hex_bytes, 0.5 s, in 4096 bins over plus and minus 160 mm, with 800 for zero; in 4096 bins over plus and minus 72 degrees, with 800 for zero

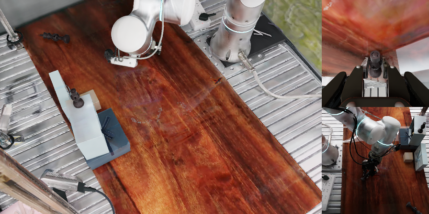R -27 989 779, 10 83 54, -98 0 19, 25. Camera 1007, 2 89 46, 100 -2 0

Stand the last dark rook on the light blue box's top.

80E88E41374D8628CAD92
